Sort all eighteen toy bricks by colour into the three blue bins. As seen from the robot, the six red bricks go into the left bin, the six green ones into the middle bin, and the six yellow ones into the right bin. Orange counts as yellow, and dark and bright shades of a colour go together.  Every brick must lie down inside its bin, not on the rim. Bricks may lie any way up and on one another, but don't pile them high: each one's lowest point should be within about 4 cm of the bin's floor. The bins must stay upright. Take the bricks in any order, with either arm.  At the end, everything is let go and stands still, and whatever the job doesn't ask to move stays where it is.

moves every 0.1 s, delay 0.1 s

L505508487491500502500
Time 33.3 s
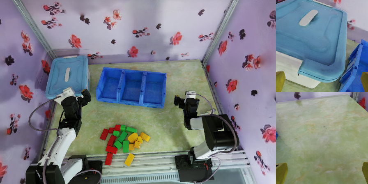C558 R579721379514542590599501483093 L411688368474534590591477535093

L510517474482501505500
L520518452473502508500
L527510438469504511500
L534503432472507510500
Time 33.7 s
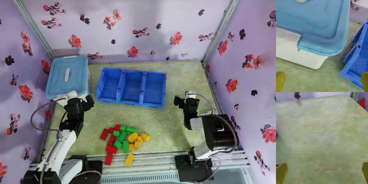C558 R579721379514542590599501483093 L419694358477552582594489533093

L536504430475508509500
L539522430474509507481
L541534433474510506481
L542548433473512505476
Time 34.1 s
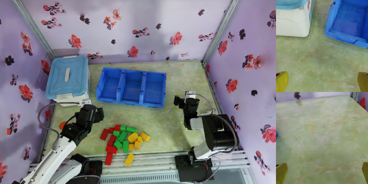C558 R579721379514542590599501483093 L439698339490571570599501513075

L544556432472514505485
L542551437474516505478
L539547440475518504485
L528528460484513501491
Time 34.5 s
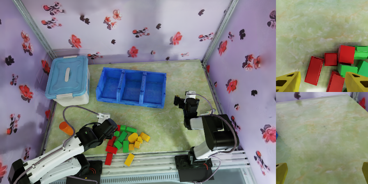C558 R579721379514542590599501483093 L457714320501587550599507487047

L521512476492508498500
L512503491497502496500
L510500498500499496500
L507499500500499496500
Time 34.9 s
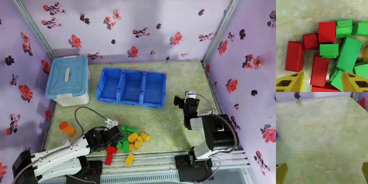C558 R579721379514542590599501483093 L463716315507589545598503479045

L504500500
L502500500
hold
hold
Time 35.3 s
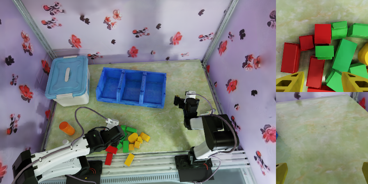C558 R579721379514542590599501483093 L464716316508589545598501479045

hold
L509508510502499496500
L519516520505499492500
L512523517503499496500
L502522511500499501500
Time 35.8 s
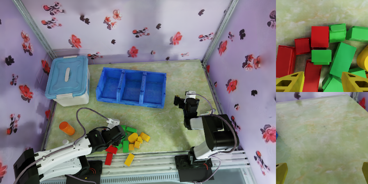C558 R579721379514542590599501483093 L466722318510588546598499481045

L500510506
L500504504
R496510487489498492500 L500501502
R492519474479495484500 L500501502
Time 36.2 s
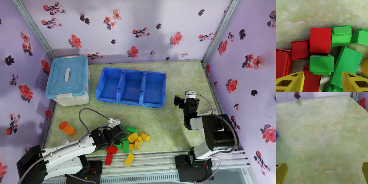C558 R579722379514544589599500484093 L466724319509589546598499482045

R482517458469488473500 L499501501
R478511448464483466500
R471503441463478463500 L503507507501502499500
R468499439464474463500 L508513513502502497500
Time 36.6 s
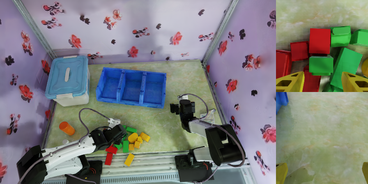C558 R568724366512562577596473507093 L466725320509588546598499481045

R467498436465470465500 L504515510501501499500
R469499434465468466500 L502511505500501500500
R468503434464464469500 L503503502500501500460
R465506434463461471500 L502500501501501500460
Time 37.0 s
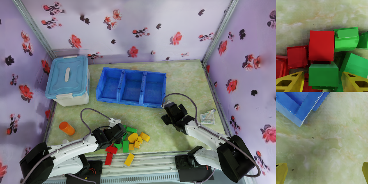C558 R551722349506580560573456552093 L466729322509589545598500481031

R464506435464458475488 L502499501501501500469
R461505434464456478488 L501499501500501500469
R461502434466454483485 L494483496498500503470
R459499435467453486491 L487466492496500505490
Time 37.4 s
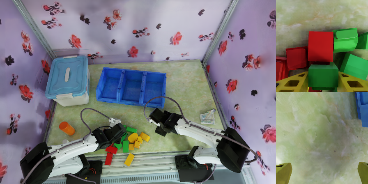C558 R534723332502593536530465589078 L465729322509589545598500480031

R458498435469451490487 L493442498497501503490
R457498435469450493492 L500425505500502499490
R457498435470449497487 L513433524502504496490
R456497436471448500491 L521449539502505495490
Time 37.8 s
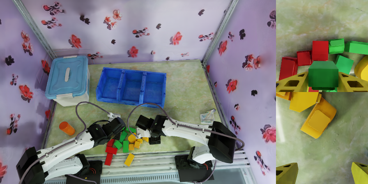C558 R517722315496599511480488597062 L468709326512587547598497480031

R455497435472448504487 L530467562504504493490
R454496435472448507492 L540476579506504490490
R454495441476449510492 L543482586508504489490
R453495447479450514495 L543482588509503488490
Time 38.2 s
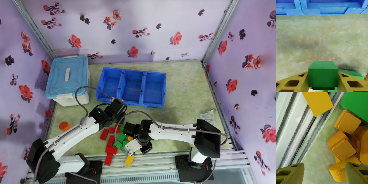C558 R500723298491599486434505575048 L474705348514587548598494482031

R467495462485464512500 L541483586509503489490
R478495475490476509500 L538485584508503489490
R485494486494487507500 L537488584507503490490
R485494492496492507500 L537491583506502490490
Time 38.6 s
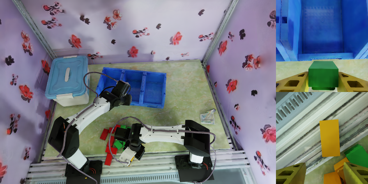C558 R492722290487596474415503552046 L482705375520583552598488482031

R489496493496495505500 L535499582507501491490
R493497493496497502500 L532507581507500492490
R496497493496498501500 L525510565506500494490
R498498493496498500500 L520508551505500495490
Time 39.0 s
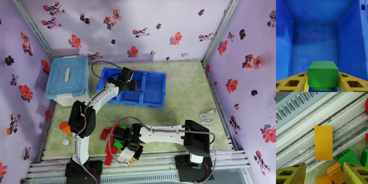C558 R489722291484595474414499550046 L490711401523580555597484484031

R498498492496498500500 L514499528504501496490
R499498492496498499500 L511490516504502496490
R499498493496498499500 L508488508504502497490
R501498495497499499500 L508488507503501497490
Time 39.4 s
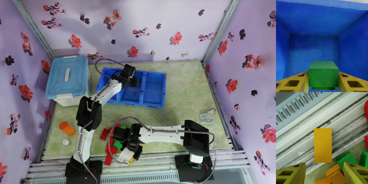C558 R488722290483594472413499549046 L491713406523580556597483484031

R504500496498500498500 L507488508503501497490
R505500498 L507488508503501497490
R505500499 L506493505502501498490
R504500499 L503500502
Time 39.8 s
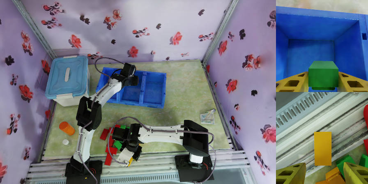C558 R488721289484594470413500549046 L493710408526577558597481482031

R502500500 L502504501
L501503501
hold
L501498501
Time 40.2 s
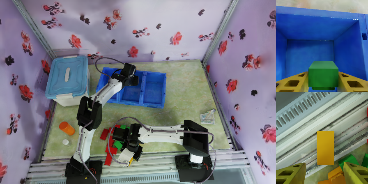C558 R489721289485594470413501549046 L493711408526578557597481482031

L501497501
L500497501
hold
hold
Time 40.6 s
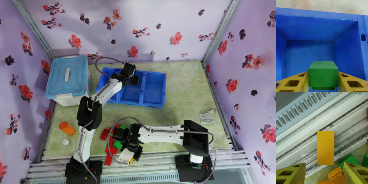C558 R489721288485594470413501549046 L493711408526578558597481482031

hold
R494516497500500502500 L495504499498500501490
R488532493501500504500 L489508498495501503490
R491536492500500502500 L492514506496501502490
R497533494500501500500 L495522512496500502490
R498519499 L501530516497500501490
R498510501 L507534517498500501490
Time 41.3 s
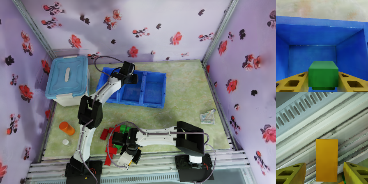C558 R487730286485594470412502548046 L492714413526578558597481482031

R499508501 L509533516
R501509501 L509529517499500500490
R502509500 L506525513498500500490
R503509500 L504523508497500501490
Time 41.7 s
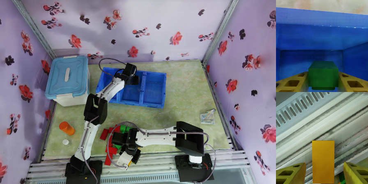C558 R486730286483594470412500548046 L495724418525579556597482482031

R499513498 L501518503496500501490
R493517496501500502500 L498514500496500502490
R495516495501500501500 L500505499498500501514
R499513496500499500500 L501497499501500500507
